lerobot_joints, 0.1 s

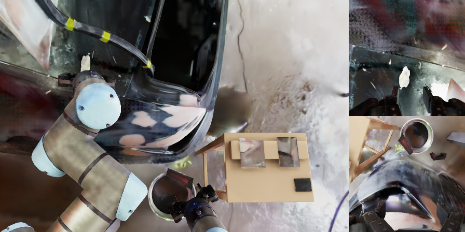R joints 105 -119 139 -131 -87 -19, 299 -65 1144, 32 15 -94, -57 82 -6, 80. L joints 59 -94 100 -110 -55 -33, 585 279 1309, 46 40 -79, -21 92 34, 41. Camera 339 38 2003, 23 -3 -97, 12 -99 6
{"right_j1.pos": 105.1, "right_j2.pos": -119.0, "right_j3.pos": 138.6, "right_j4.pos": -130.6, "right_j5.pos": -86.7, "right_j6.pos": -19.1, "right_grip.pos": 92, "left_j1.pos": 58.8, "left_j2.pos": -93.8, "left_j3.pos": 100.3, "left_j4.pos": -110.5, "left_j5.pos": -55.0, "left_j6.pos": -33.0, "left_grip.pos": 47}

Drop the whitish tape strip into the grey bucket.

{"right_j1.pos": 103.1, "right_j2.pos": -121.7, "right_j3.pos": 129.5, "right_j4.pos": -121.4, "right_j5.pos": -86.4, "right_j6.pos": -15.2, "right_grip.pos": 91, "left_j1.pos": 60.0, "left_j2.pos": -87.1, "left_j3.pos": 98.5, "left_j4.pos": -114.1, "left_j5.pos": -53.0, "left_j6.pos": -32.8, "left_grip.pos": 45}
